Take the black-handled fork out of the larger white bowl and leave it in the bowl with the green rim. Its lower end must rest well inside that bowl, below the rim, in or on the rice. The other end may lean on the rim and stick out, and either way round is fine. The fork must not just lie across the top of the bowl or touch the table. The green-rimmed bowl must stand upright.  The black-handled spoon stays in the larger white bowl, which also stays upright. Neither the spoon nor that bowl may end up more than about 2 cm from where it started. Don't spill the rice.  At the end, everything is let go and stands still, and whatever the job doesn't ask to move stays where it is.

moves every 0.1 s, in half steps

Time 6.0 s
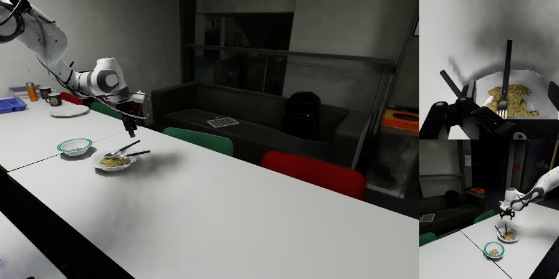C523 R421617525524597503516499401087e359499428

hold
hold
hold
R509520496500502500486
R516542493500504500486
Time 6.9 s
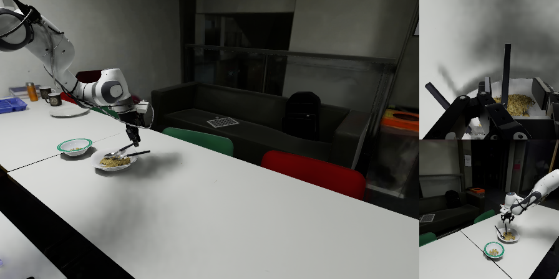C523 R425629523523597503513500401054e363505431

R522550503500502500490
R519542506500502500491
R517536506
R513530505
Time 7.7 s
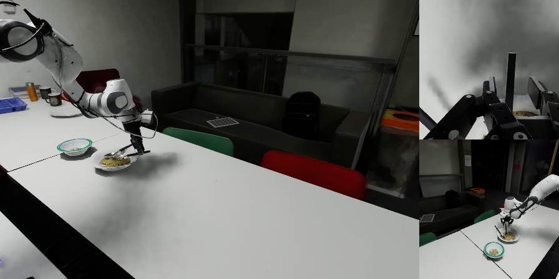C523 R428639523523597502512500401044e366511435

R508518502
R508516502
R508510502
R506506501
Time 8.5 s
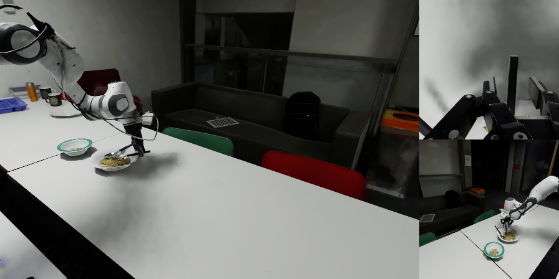C523 R429641524523597503512500401043e366513436

R502500500500500498460
R502500500500500498460
R502500498500500500468
R502500498498500500478
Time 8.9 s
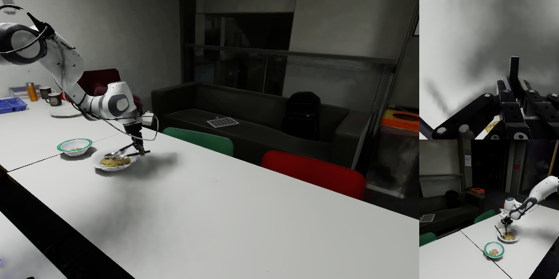C523 R429641524523597503512500401012e366513436

R500500498498500500487
R500500498498500500489
R500500500498500500489
R500500500498500500489
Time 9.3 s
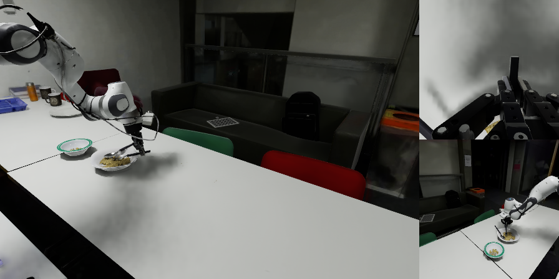C523 R429641524524597503512500401011e366513436

hold
hold
hold
hold
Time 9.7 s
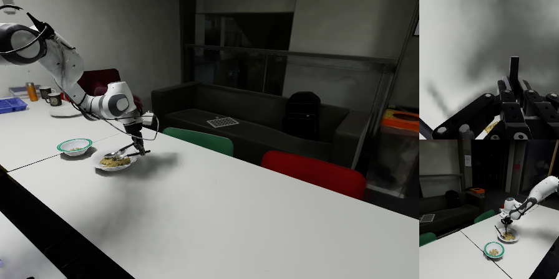C523 R429641524524597503512500401011e366513436

R494482499
R490466500
R464440505501502506490
R439420507500502510490
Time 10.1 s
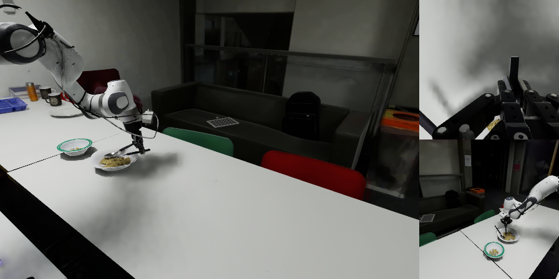C523 R428638525524597502512499401011e365512436

R414416510499502516490
R396424508500502520490
R392438505500502520490
R391454503499500522490
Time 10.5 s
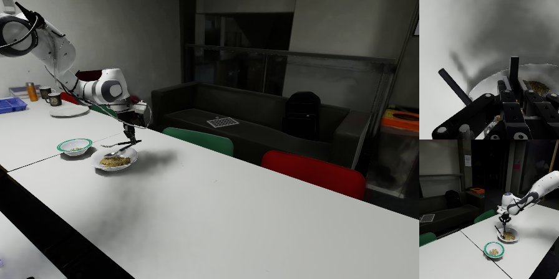C523 R416628529517598501512499401011e362507434

R390464499499500522490
R390468499499502524490
R388470498499502524490
R388472498499502524490
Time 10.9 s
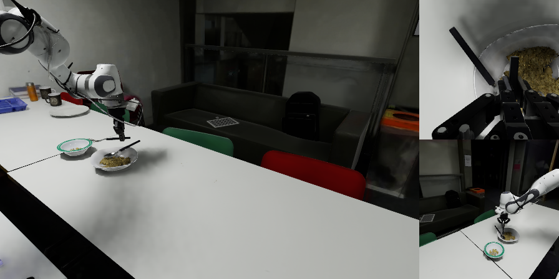C523 R402626531508600499512498401011e360505433

R389472501501500525490
R389476502501500525490
R389478502499500524490
R391478503499500524490
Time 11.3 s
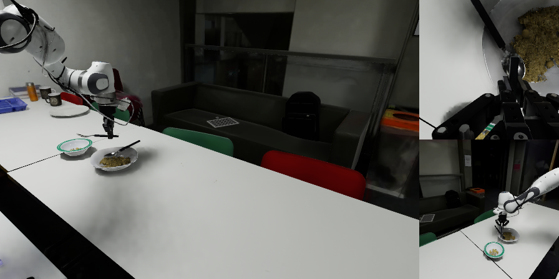C523 R387625533498600498512499401011e358504433

R392480505499502524490
R394480510499502524490
R395482510499502524490
R395484514501502523490
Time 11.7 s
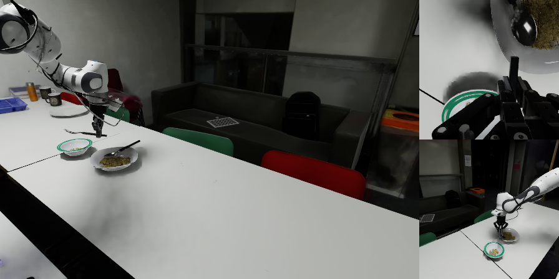C523 R372624535488599497512498401011e357504433

R394488516501502523490
R396494518499502522490
R396500518500502520490
R397504523500502520490
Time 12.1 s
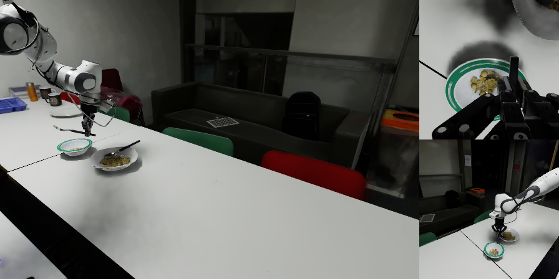C523 R357624537479598496512499401011e355505434

R401506523500502518490
R429502517501502515490
R439504517501502513490
R448504515502502511490
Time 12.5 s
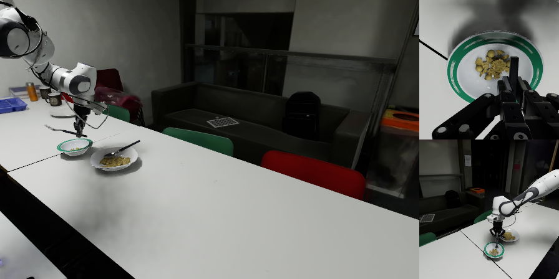C523 R347626538475597495513499401011e354507436

R449504518502502509490
R450504516502502509490
R458500515503502507490
R466502515503502507490
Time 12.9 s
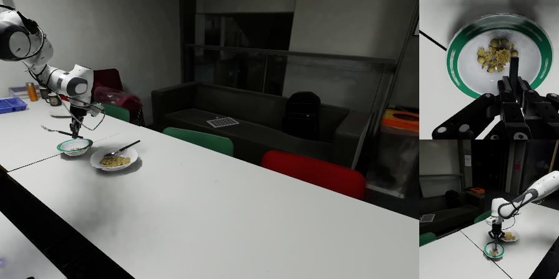C523 R341628539473596494513498401011e353508438

R472502514503504507490
R476504515505504505490
R476506515505504505490
R476506515505502505490
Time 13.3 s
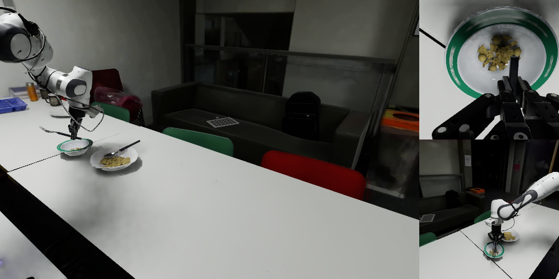C523 R339630539472596494513497401011e352510439

R476506515505502505490
R480502516505504505490
R484498515505504505490
R486494515505504503490
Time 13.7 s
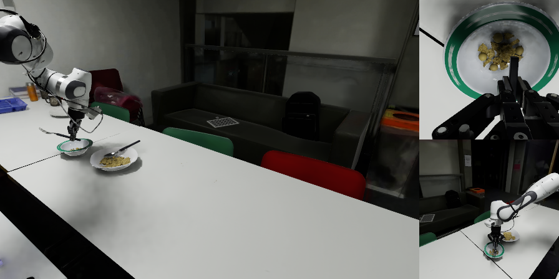C523 R338632540472596493513497401011e352511440

R489492514505504503490
R489490514505502503490
R489490512505502503490
R492492510505502503490
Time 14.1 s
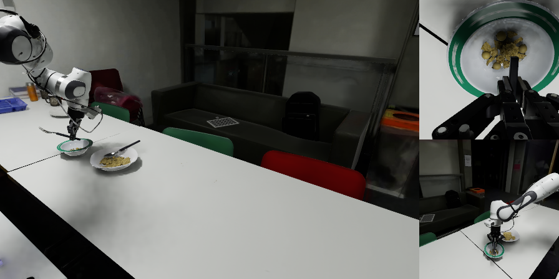C523 R337631541471596495512498401011e352511440

R493494505
R498496502
R498498498
R501498496
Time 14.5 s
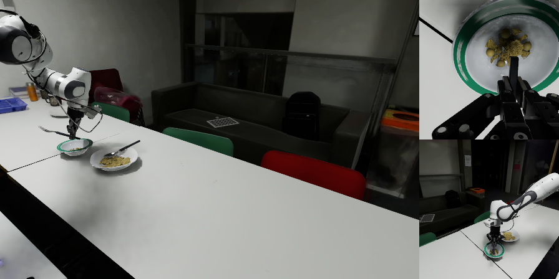C523 R336631542471596496511500401011e352511440

R501498494
R501498494
R501498494
R501498494
R501498494
R501498494
R501498494
R501498496
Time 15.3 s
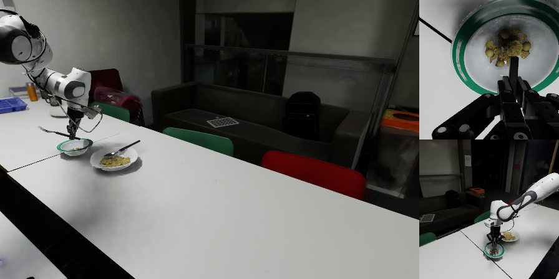C523 R336631542471595496512500401011e352511440

R500498498
hold
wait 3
R502520500
R502538500
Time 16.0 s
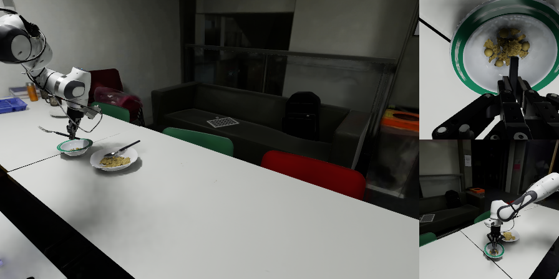C523 R336631541471596496512500401011e352510439

R502538500
R502546502
R501548506
R502548509
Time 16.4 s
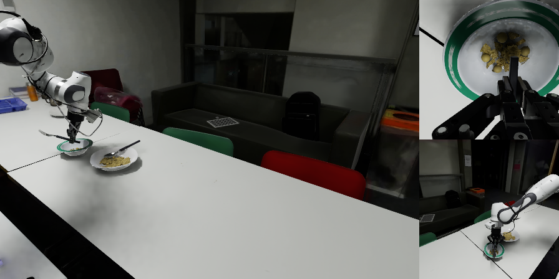C523 R336636540470595496512500401011e352512440

R502544509
R502536509
R504532511
R504530511
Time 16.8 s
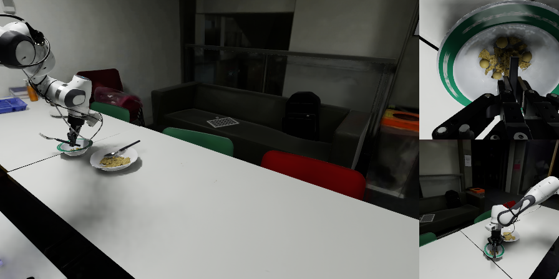C523 R336640540470595496511500401011e352514441

R504532511
R503532513
R503530513
R505524513
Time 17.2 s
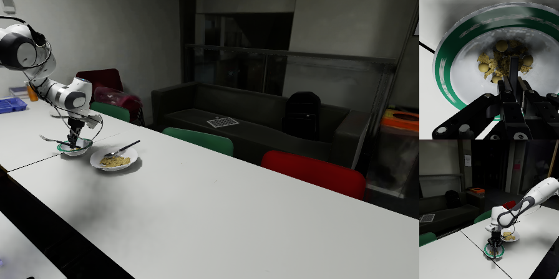C523 R336642539470595496511500401011e353515442

R505518513
R505516515
R505514515
R505514515
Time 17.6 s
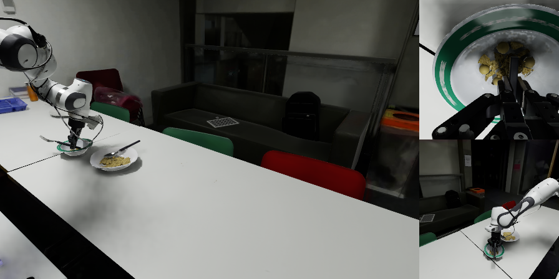C523 R336643540470595497511500401011e353516443

R504512511
R503508507
R502504502
hold
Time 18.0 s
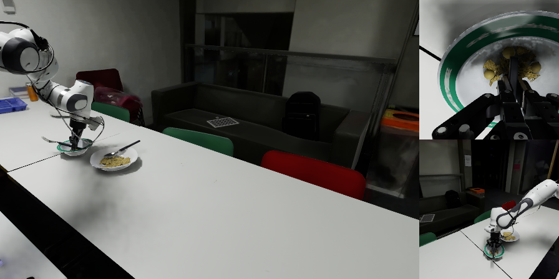C523 R336645542470595497511500401011e353518444

hold
R501496496
R503496495
R503496495
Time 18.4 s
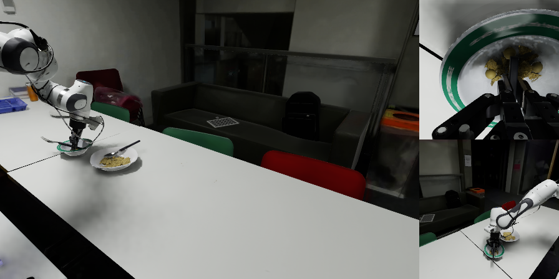C523 R336645542470595497512501401011e353518444

R501496494
R501496494
R499496496
R501496496
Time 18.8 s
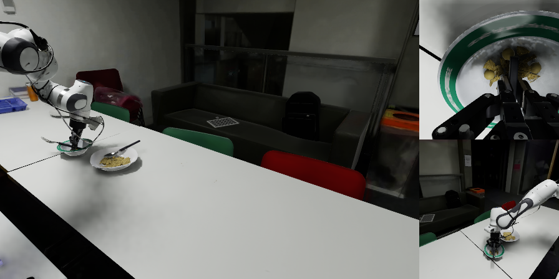C523 R336645541470595496512500401011e353518444

R500496498
R500496498
R500496498
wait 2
R500500498500500502514
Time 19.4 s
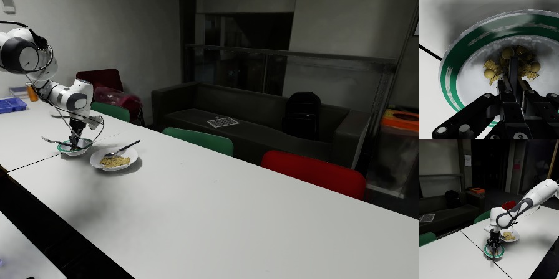C523 R336644542471596496512500401011e353518444

R500500498500500502511
R500500498500500502511
hold
hold
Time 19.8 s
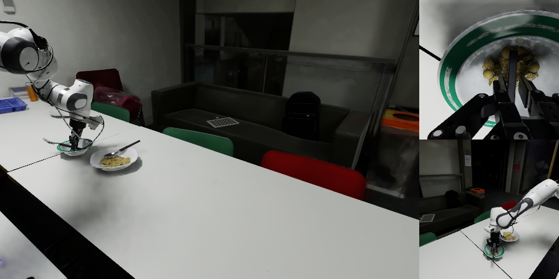C523 R337644541471595496512499401022e353518444

hold
hold
hold
R496500501
